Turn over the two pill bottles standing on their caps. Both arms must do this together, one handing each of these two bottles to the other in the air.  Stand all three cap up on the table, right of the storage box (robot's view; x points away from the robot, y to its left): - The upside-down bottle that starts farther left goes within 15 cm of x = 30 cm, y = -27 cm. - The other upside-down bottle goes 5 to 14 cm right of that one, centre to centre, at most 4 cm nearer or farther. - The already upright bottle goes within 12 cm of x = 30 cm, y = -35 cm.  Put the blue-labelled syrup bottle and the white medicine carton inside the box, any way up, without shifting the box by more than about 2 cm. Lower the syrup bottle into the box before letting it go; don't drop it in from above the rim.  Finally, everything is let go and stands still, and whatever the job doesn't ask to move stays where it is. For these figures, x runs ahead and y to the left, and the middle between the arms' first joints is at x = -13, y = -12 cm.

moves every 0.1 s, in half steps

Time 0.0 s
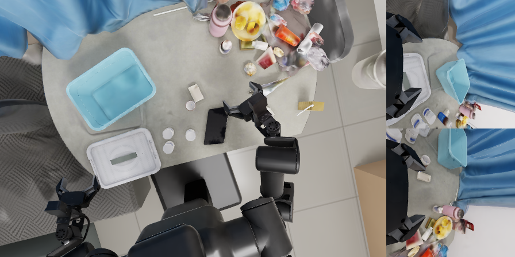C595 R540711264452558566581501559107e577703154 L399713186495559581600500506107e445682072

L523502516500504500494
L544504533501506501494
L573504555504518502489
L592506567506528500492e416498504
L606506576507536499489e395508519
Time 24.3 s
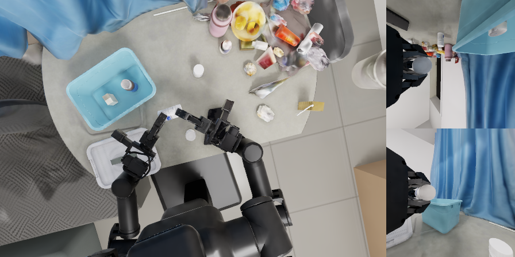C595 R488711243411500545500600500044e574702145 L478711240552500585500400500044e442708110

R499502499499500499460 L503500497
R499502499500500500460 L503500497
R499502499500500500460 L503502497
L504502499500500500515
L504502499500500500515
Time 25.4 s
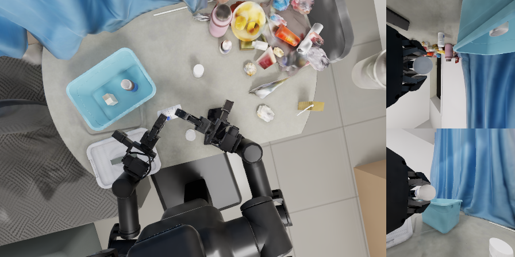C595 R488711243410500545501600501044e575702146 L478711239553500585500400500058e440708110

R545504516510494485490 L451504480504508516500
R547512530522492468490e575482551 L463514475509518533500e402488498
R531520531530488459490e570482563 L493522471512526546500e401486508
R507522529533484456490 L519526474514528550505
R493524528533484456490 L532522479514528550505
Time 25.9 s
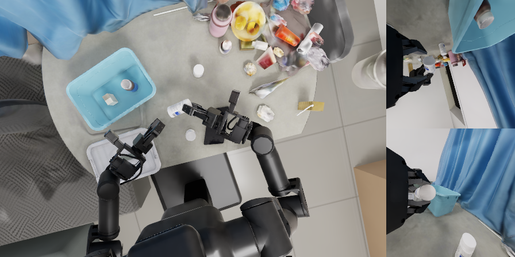C595 R496717249410522538532592523044e587699158 L475717233566514574534407488060e422706111

R486524526531484454490 L535522479514530550505
R485524525531482454490 L535522479515530549500
R484526523533482456490 L535522479514530547500
R485528522533484456490 L535522479512530549500
R487532515533482456490 L533522480514528550500
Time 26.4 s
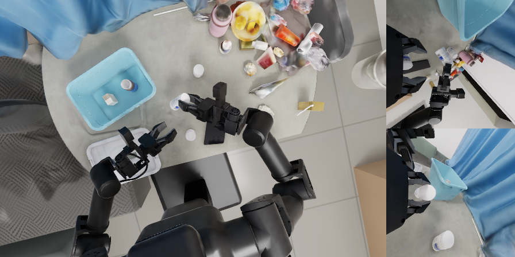C595 R493727255420549536560560552044e591698173 L483725227571539559565432466064e411704120

R488532514533482456490 L536520480515530549500
R490534510531484457490e495498545 L538520479515530549500
R490534507531482457490e493498542 L533522480515530549500
R490536504530482456490 L536520477514530547500
R493536504533482456490 L535520479514530550500e512504568
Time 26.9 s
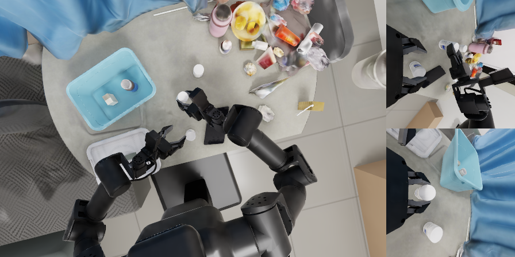C595 R492739258440568542567514573044e590696184 L491732221561564547575471441064e408703134

R493544501524486470490 L538518479515530549500e521506573
R493552498512492483490 L539516480515530546500
R499548499503498492490 L542520478510522534500
R499536499 L545520478508514520500
R499516501 L526516484503506509500e508500517
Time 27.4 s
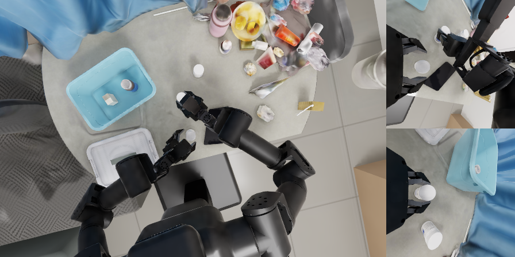C595 R491748258446570546565500576044e589696187 L501737216548576544568499426064e414705147

R501508499 L507506493e497496511
R503508497 L497502503
R503508497
R503508497
R503508497
R503508497
R503508497
R503508497
R503508497
R503508497499498499525 L504516502
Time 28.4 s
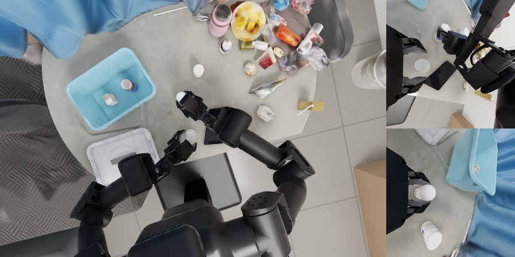C595 R491748258445570546564500577045e589696187 L501738216548576544568500426064e414704148

R503508497499498499525 L507534505
R503508497499500499523 L507546502
R501502501500500500507 L506548500
R503480500 L501540499
R504458499 L499532499
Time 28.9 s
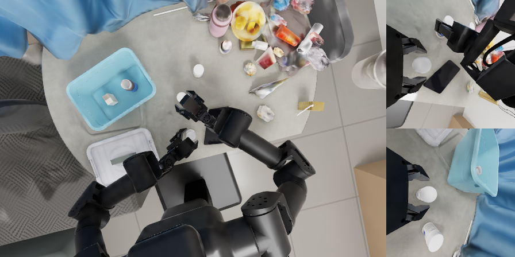C595 R491747256446571544564501577068e590696187 L502748216548576544568500426064e412704148

R506446503495506513500 L500516500500502500460
R506448503486510524500 L500506500500502500460
R507460502479512530500 L499500501500500500460
R507466505477512535500 L500500500500500500460
R510474502476514536500 L500500500500500500460
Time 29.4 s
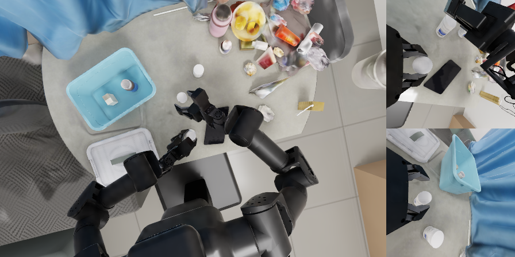C595 R491737255433564539566526571068e591696183 L502750216548576543567500426044e411703148

R513476502476516536500e492512453 L500500500500500500460
R511476500476514536500e489514453 L500470500
R511476500476514536500 L500442500
R513476502476514536500 L504424507497486476490
R513476499475514534500 L500428508490474457490
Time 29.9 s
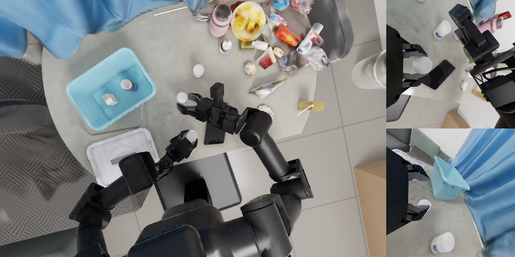C595 R492729254417545534556565551068e589699171 L503739217553572544571491430044e413704145

R513476499475516534500 L487442507488470451490
R511476498476514536500 L487446509488470449490
R513478496476514536500 L480454511486470450490
R514480498475514534500 L474456513485472451490
R513480496475514534500 L470460517485472451490
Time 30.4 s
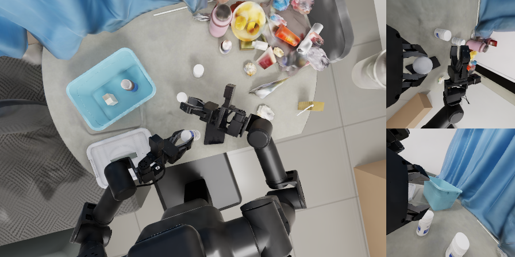C595 R494723252410526535537588530068e585701163 L500726219569552551573453450044e412705128

R514478495475514534500 L464466523486470450490
R514478495476514536500 L459476524486470450490
R514480495476514536500 L457480524485470451490
R516478491476514533500 L457484527485470451490
R519474488478512532500 L455486528486470450490
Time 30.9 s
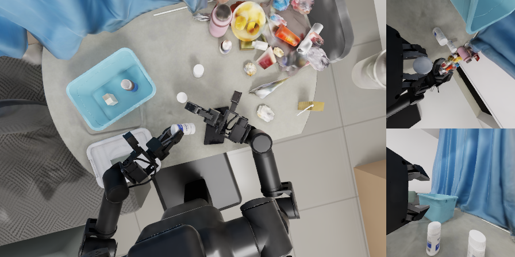C595 R496715250409504542508600506068e580702154 L490718226571526565552419475044e418705113

R519474485487508518500e524482475 L456488530485470451490
R519474485496504504500e539476483 L458486531485470451490
R508484485 L462482535486470450490e562508481
R503496494 L465484538486470450490
R503500503 L476482542489476459490
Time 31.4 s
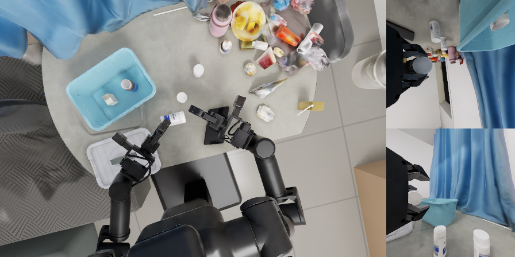C595 R499711247411500545500600500068e584698149 L480713236557504582510401497044e432707108

R503498503e518492508 L487480542491482467490
R503498503e518492508 L495486527496490484490e505506514
L498494510e486500508
hold
L501496499
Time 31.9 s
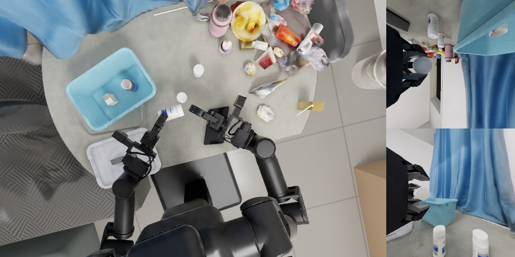C595 R499711247411500545500600500068e586698150 L479711240552501585501400501044e435708110

hold
L499496501
L499496501
L500496500
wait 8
R482502495
R465502489
R452502484500498500495 Le476498503
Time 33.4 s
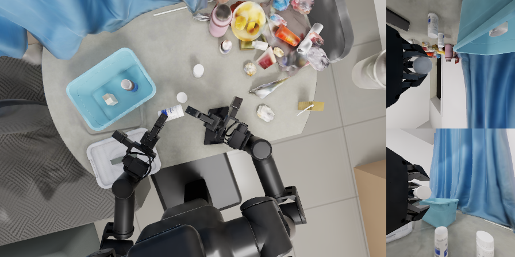C595 R495711246411500545500600500068e584698149 L479711240552500585500400500044e434708110

R451500485500500500495 Le470498506
R459498489e497502503
R468498489e507498507 L503498500
R483500491500498500460
R493500495500498500460
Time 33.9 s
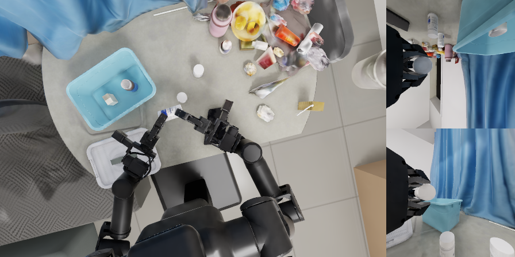C595 R488711243411500545500600500048e583699149 L479711240552500585500400500044e431707110

R499500501500500500460
R499502501500500500460
R500502500500500500460
R500502500500500500460
L503500500500502500515
